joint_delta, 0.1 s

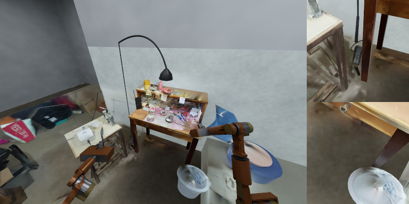R joints 117 -95 -77 -120 6 107 -1, 539 -306 334, 61 9 -78, 15 -99 0, 84. L joints 98 109 -71 -113 41 46 -33, 505 323 265, 91 -3 -42, -3 -100 0, 84. Base. Camera 68 -2 875, 85 0 -52, 0 -100 0

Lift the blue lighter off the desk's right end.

B510502498
